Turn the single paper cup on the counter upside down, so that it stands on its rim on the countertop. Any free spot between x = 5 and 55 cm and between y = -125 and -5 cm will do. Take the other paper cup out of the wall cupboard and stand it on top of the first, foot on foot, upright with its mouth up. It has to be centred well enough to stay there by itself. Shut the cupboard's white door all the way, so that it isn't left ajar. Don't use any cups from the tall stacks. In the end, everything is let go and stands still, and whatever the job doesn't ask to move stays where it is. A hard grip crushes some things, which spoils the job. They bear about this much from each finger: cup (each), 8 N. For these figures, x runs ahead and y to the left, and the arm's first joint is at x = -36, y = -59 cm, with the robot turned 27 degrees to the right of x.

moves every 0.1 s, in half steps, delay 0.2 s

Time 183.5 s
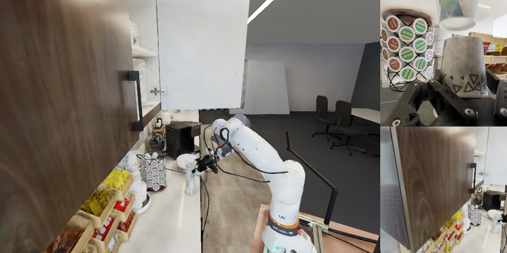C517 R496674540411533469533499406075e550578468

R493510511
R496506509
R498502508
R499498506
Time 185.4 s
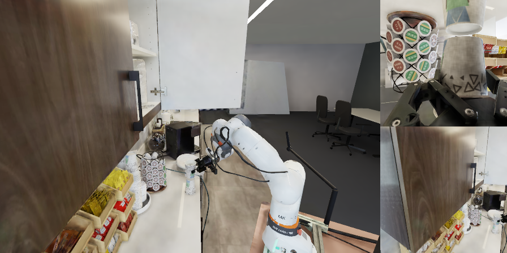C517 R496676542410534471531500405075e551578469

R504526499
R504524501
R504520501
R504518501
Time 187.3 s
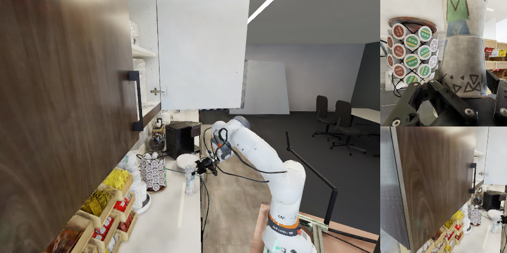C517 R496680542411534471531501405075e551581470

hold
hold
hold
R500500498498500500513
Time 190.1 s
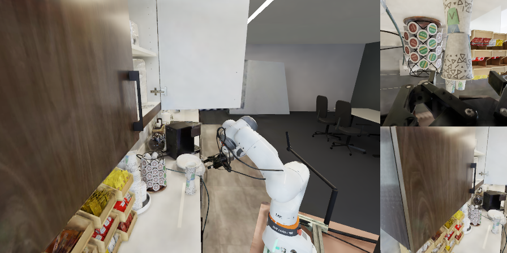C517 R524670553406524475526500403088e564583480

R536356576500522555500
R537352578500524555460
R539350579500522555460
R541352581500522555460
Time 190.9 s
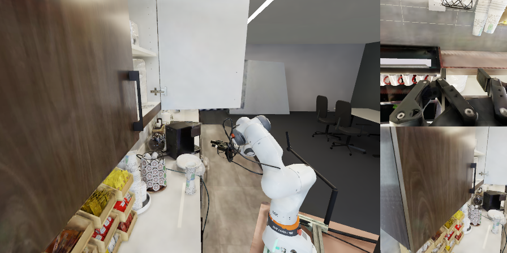C517 R538633575404473495504507400051e582582488

R556360587498522553463
R556360585498520553473
R556360585498520553482
R548354577498518545492
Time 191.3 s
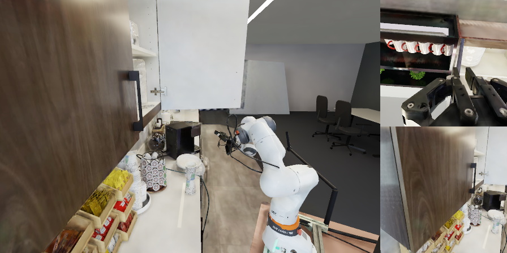C517 R546614587414450505491505401013e589582490

R542350569497516538500
R525340551495514523500
R512332536495510513500
R505372524494508507500
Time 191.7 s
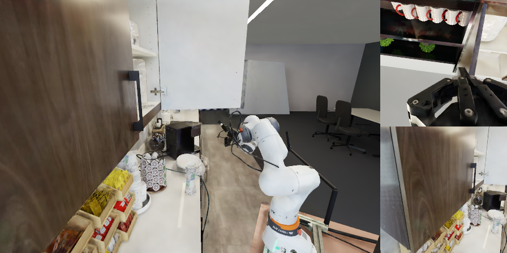C517 R553595596428432510484503401000e593581490

R504416517493508504500
R503462513493506503500
R502492511491506502500
R502500511491506502500
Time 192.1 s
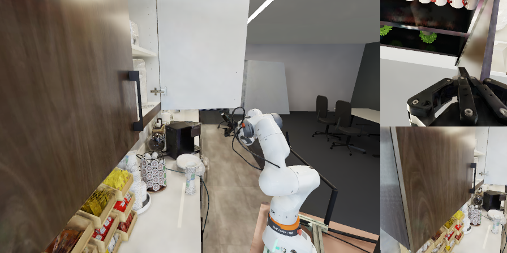C517 R554577599430430510483503402000e594574487

R500498510493506503500
R500490508495506503500
R503486507497504503500
R503486503
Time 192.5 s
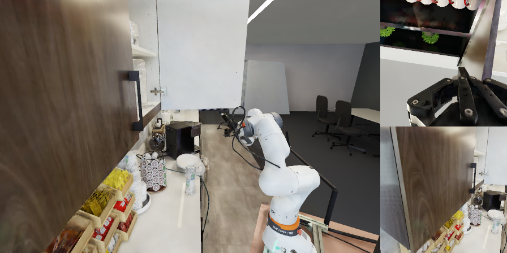C517 R554578599430430512482501402000e594573486

R504492501
R504498501
hold
hold
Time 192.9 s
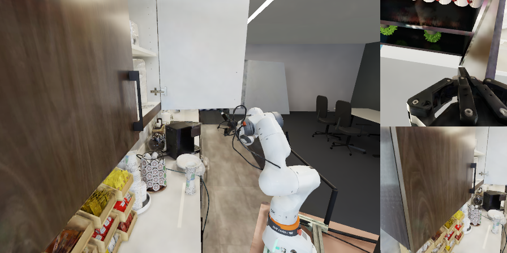C517 R554576600431429514480499402000e594571485

hold
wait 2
R498462500
R498424500502502499500
R500406484
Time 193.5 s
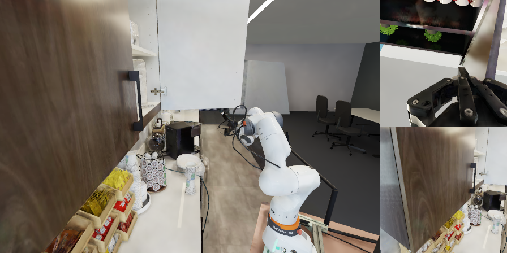C517 R555576600431429515480499402000e594571485

R500402465
R502432447
R503466433495496497500
R500500500500500500500
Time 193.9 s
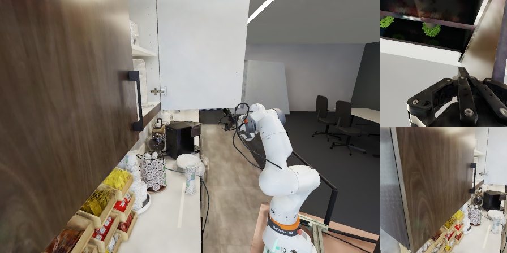C517 R556564598432428514479502402000e594566482

R500500500
R499500506
R497502505
R497502505
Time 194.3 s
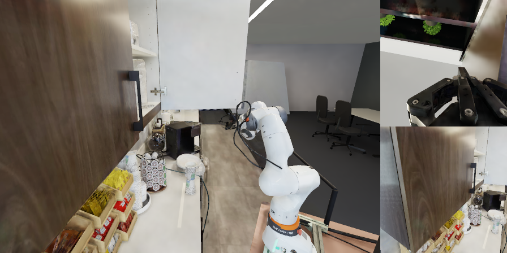C517 R556562597433428515478500402000e594562479

R495502505
R495502505
R495502505
R495504505
R497504505
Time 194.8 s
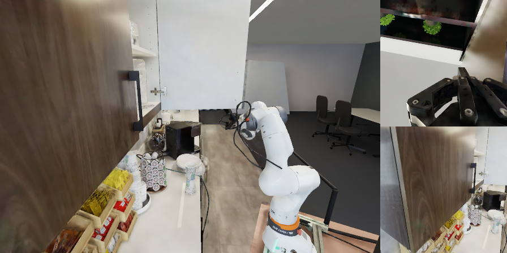C517 R556562597433427515478501402000e594563479

R499504504
hold
hold
hold
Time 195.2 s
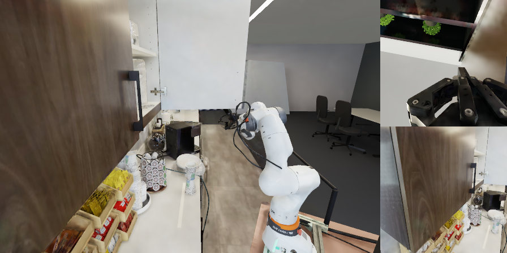C517 R556562598432428514478501402000e594564480

hold
hold
hold
hold
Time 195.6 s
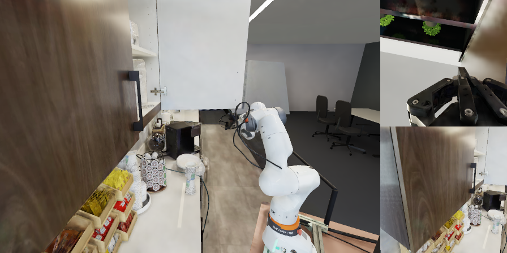C517 R556562598432428514478502402000e594564480

R500500490498498500500
R500502482497498497500
R502504472
R502504464497496497500
R505502450497496497500
R506498440497494497500
R507496426497494497500
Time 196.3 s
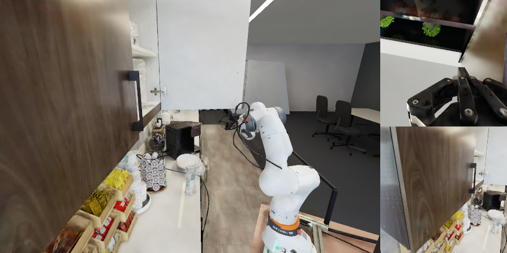C517 R556563597431429514479501402000e594563480

R507494417499492498500
R506494401499492498500
R506492386499492498500
R502488375499492498500
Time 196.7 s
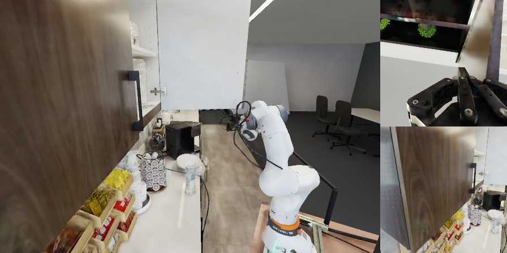C517 R557564591430430512482501402000e594560477

R499486370499492498500
R498484374500492498500
R493482369502492500500
R489482368502492500500
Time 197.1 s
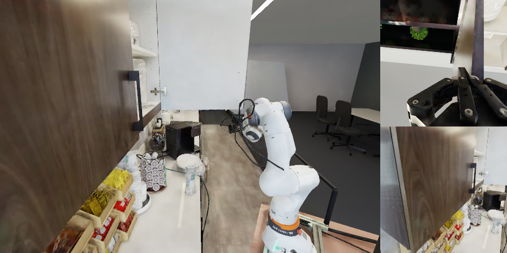C517 R557565578428431509487500401000e595554471

R488482366502492500500
R488480391
R485480388502494500500
R482480383502492500500
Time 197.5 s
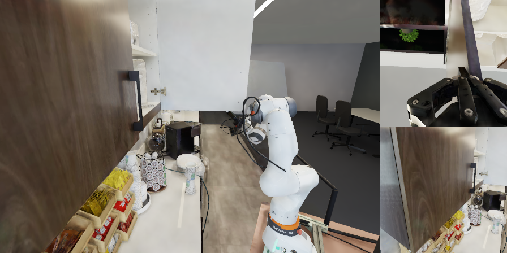C517 R557565565427432506492500400000e596547464

R480480374502492499500
R484480392504492501500
R479480386504492501500
R476478384504492501500
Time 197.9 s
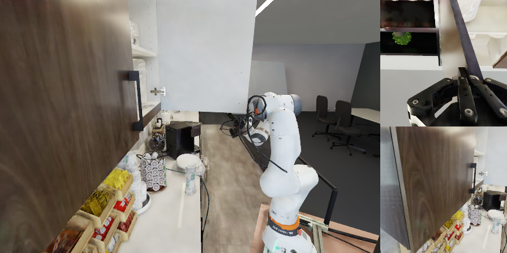C517 R554565554425433504496499400000e597543457

R472480374504490501500
R476478392504492501500
R472478389504492501500
R468478388504492501500
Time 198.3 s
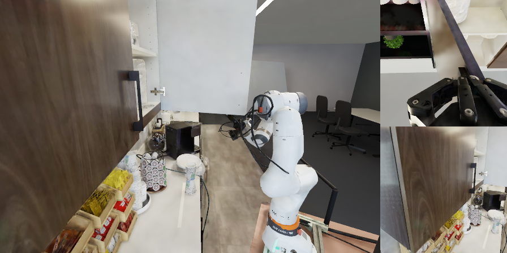C517 R551565542425434501500499400000e599539451

R464480381504490499500
R470480399504492499500
R464484397504492499500
R456490396503494497500
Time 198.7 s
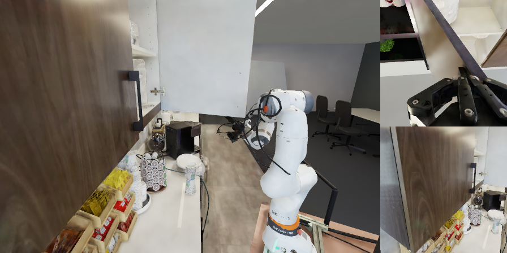C517 R547564531425434497505499400000e601536444

R448500389501494494500
R456502408501496494500
R451502402503494495500
R443502399503492495500
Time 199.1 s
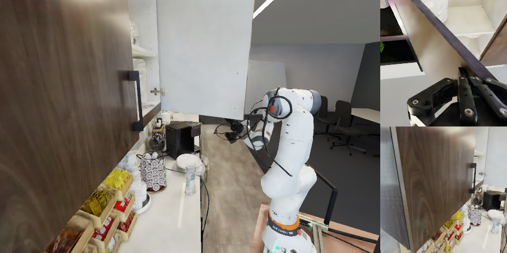C517 R543562520425434494509499400000e603534437

R436502393503492495500
R447504410503494495500
R444504405506494493500
R440504404506492493500
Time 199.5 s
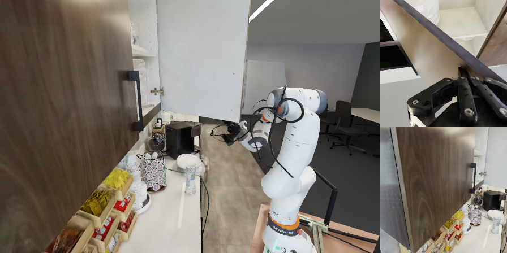C517 R536562511426434491513499401000e605532430

R433504398506492493500
R446504414506494493500
R440504412506494493500
R436504411505494495500
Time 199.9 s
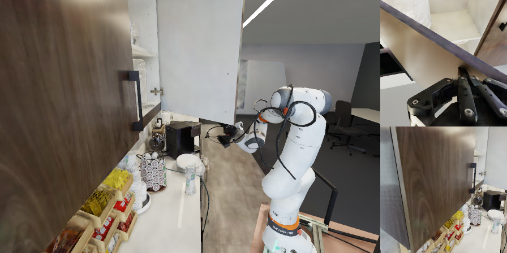C517 R528562501425435487518499402000e606531425

R429504410503494495500
R443504425503496495500
R439504424505496495500
R436504424505494495500
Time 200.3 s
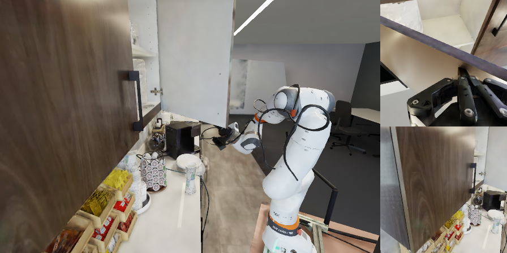C517 R519562493425436483522499403000e607531421

R426504421505494495500
R442506433505496497500
R435506434505496495500
R431506433505496495500
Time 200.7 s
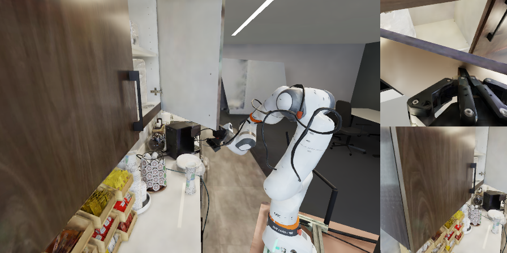C517 R510562485425437480527499404000e606531419

R422506431505494495500
R440506441505496495500
R431506443507494496500
R424506448507494496500
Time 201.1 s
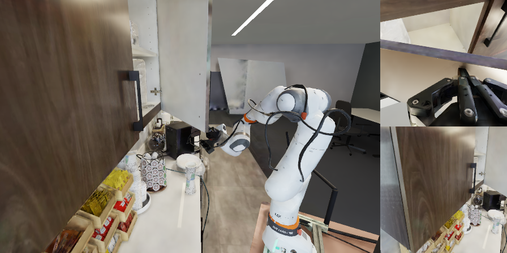C517 R499563477425437477531498405000e605531419

R411506449507492496500
R427508459507494496500
R419512459507494496500
R412512461507494496500
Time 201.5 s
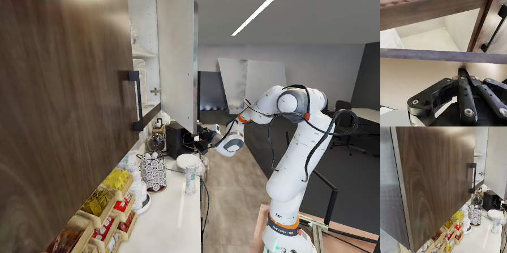C517 R491562472426438474534498406000e603531419

R402514461507492496500
R421514467507494496500
R415514468507492496500
R410514471507492496500
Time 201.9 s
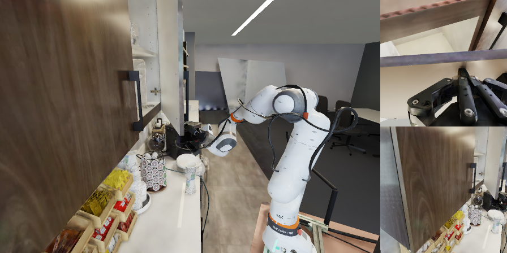C517 R479562468426439471538498408000e598531422

R400512473507492496500
R417512477507494496500
R413512478507494496500
R417510479507494496500
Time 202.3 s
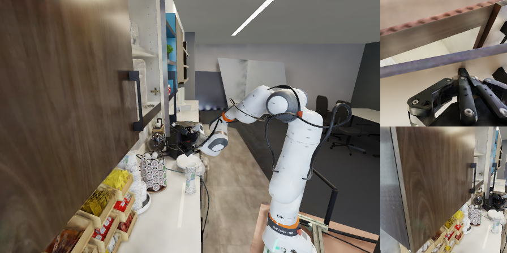C517 R469562465427440468541498409000e593532426

R420510482505494497500
R426508481505494497500
R436508483505494497500
R444508485505496497500
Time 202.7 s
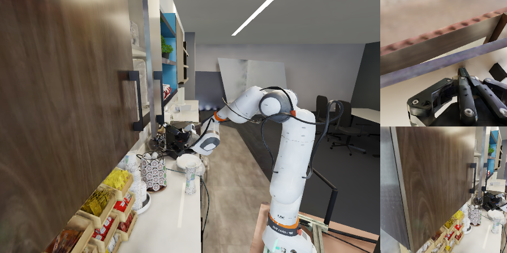C517 R459562464427441465544499410000e586533429

R453506489503496497500
R461506489
R465506490
R470504489
